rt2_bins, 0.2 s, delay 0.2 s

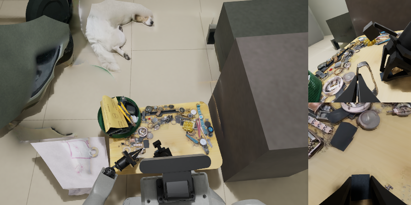R 423 20 14, 57 31 -76, 45 -89 -2, 28. L 417 122 101, 55 -83 -6, -80 -51 -31, 2. Camera 6 55 1504, 45 -2 -89, -8 -100 -1

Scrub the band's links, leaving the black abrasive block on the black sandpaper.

0 128 128 128 128 128 128 255 128 128 128 128 128 128 255
